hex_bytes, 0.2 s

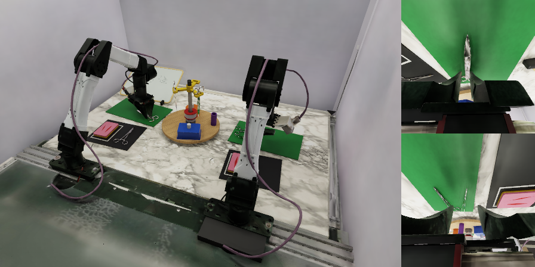R 219 616 839, 5 100 3, -42 5 -91, 67. L -255 654 1040, -5 100 0, 63 4 77, 24. Camera 673, 0 59 80, 100 0 0

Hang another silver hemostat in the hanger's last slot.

8207D48237C27F883C3E0800800800800800800B58
